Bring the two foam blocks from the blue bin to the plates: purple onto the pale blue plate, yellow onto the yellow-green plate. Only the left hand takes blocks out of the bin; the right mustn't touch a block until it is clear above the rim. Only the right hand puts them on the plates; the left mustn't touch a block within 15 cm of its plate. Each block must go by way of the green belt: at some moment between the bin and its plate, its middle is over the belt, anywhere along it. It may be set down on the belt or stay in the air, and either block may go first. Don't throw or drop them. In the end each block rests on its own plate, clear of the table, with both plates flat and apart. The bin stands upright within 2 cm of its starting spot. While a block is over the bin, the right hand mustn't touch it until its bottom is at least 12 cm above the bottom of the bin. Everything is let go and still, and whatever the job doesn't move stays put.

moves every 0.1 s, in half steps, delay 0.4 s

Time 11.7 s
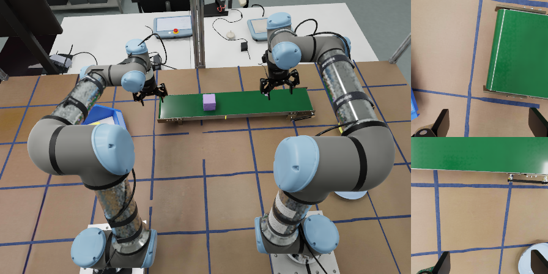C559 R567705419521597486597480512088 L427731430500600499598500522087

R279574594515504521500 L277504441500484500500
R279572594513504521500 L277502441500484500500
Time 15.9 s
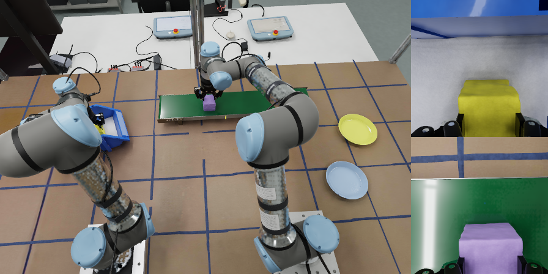C559 R499748447500600499600500506052 L360757413500600499593500538051

R661452398 L614348530500506500490
R678476388 L656382540500510500490
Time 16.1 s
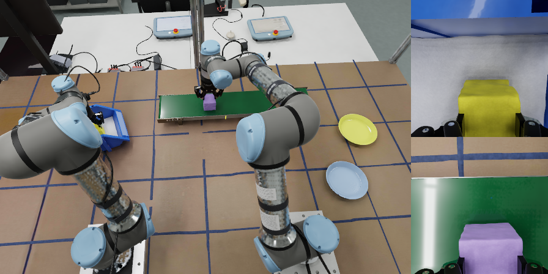C559 R502741446500600500600500506052 L360749413500600499593500538051

R686494382 L689424547502512500490
R690504378 L709456552502514500490
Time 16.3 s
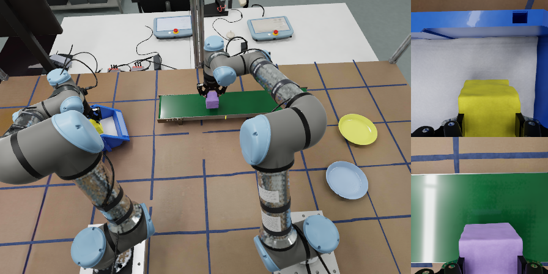C559 R507737443500600499600500506052 L362742414500600499593500537051

R693510376 L721478555502514500490
R693512376 L727490555502516500490
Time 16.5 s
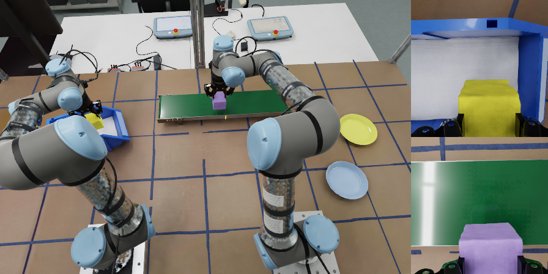C559 R517735437500600499600500506052 L369733416500600499593500536051

R693514374 L731500555500516500490
R693514374 L731502557500518500490
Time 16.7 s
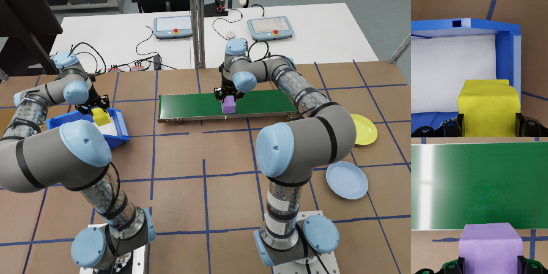C559 R531735428500600499600500506052 L384729420500600499594500533051

R693516374 L731502557500518500490
R693516374 L731502557500520500490
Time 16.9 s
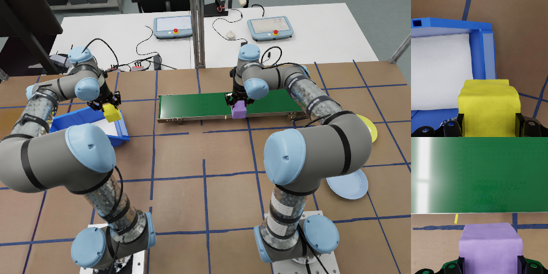C559 R540735423500600499600500506052 L394728422500600500595500531051

R693516374 L731504557500520500490
R693516376 L733504556500518500490
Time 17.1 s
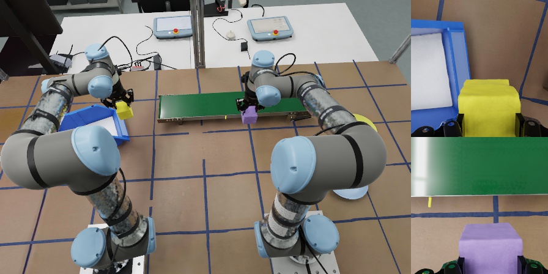C559 R551736415500600499600500506052 L408728425500600500596500528051

R693516376 L733504556500518500490
R693516376 L733504556500518500490
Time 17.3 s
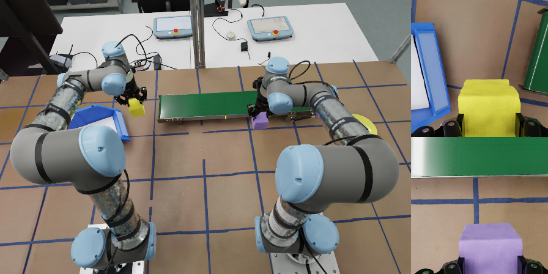C559 R563737408500600499600500506052 L422729429500600500597500524051

R693516374 L733504558500516500490
R693516374 L733504558500516500490
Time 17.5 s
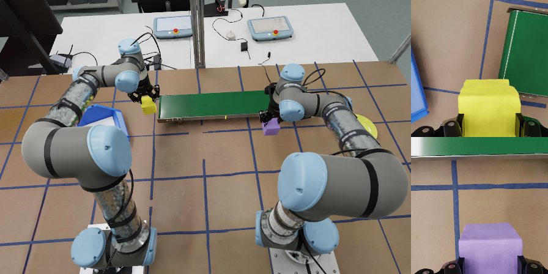C559 R575738401500600499600500506052 L435729433500600500598500520051

R691516374 L731508557500514500490
R691516374 L729514555500514500490
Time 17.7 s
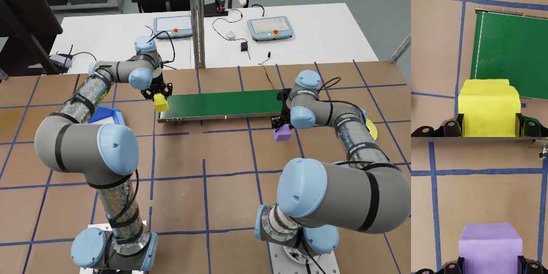C559 R587739394500600500600500506052 L449729436500600500599500516051

R691516374 L701536547500512500490
R691516374 L676556540500510500490
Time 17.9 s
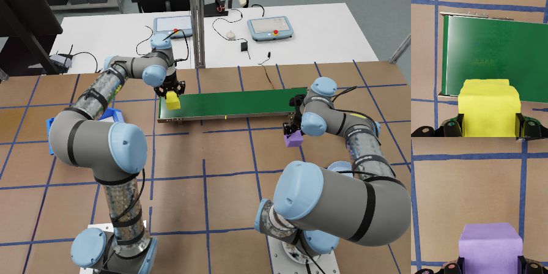C559 R601740384500600500600500506052 L467730440500600500599500512051

R691522374 L624566528500506500490
R689526374 L583570520
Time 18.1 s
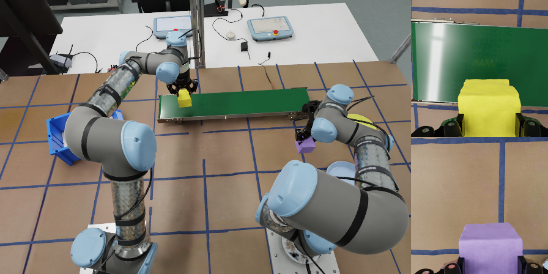C559 R610741379500600500600500506052 L477730443500600500600500510051

R666544389 L547552511
R643562405 L526534508
